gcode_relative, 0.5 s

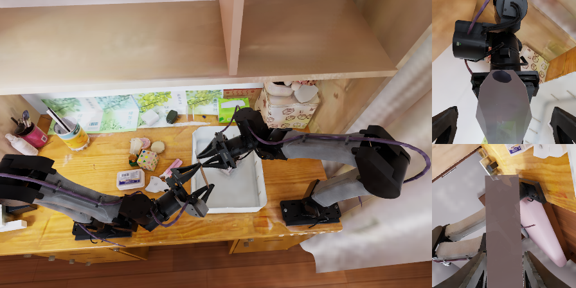R 127 6 202, -18 92 -34, -49 -39 -78, 28. L 54 6 245, 57 -82 6, -45 -38 -81, 75. Camera -202 -12 858, 50 -3 -86, -6 -100 0

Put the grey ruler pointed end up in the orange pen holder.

T1 G91 G1 X0.0 Y0.0 Z0.0 A0.0 B0.0 C0.0 S25.9
T2 G91 G1 X3.1 Y-1.8 Z0.1 A0.3 B-0.1 C0.4 S76.3
